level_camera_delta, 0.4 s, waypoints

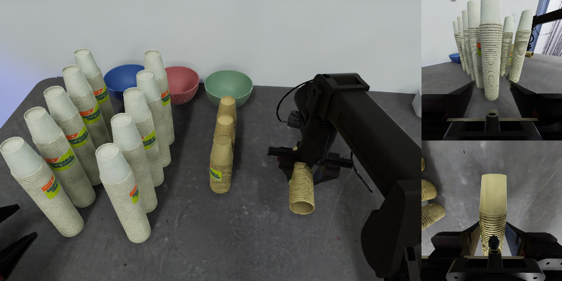R 201 540 383, -4 100 -3, 98 3 -19, 45. L -352 505 261, 70 11 71, 71 0 -70, 76. Camera 607, 0 73 68, 100 0 0

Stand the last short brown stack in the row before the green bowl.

R437404514534481463493 L500500500
